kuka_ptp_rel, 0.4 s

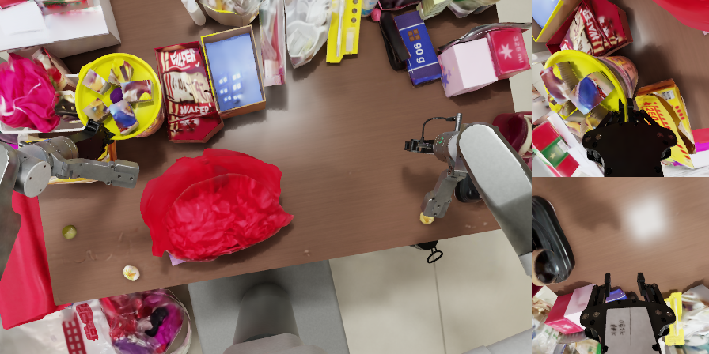R joints 111 76 -123 -94 -21 -52 59, 388 -424 137, 9 0 -100, 32 95 3, 42. L joints -112 45 124 -80 -25 -8 -55, 534 210 206, 24 -31 -92, -80 47 -37, 5. Camera 358 -74 1175, 4 -1 -100, -20 -98 0

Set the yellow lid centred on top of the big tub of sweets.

R: GRIP(41.9)
L: PTP_REL {A1 0.74, A2 -0.25, A3 0.10, A4 2.20, A5 0.14, A6 -1.79, A7 -0.09}
L: GRIP(0.0)
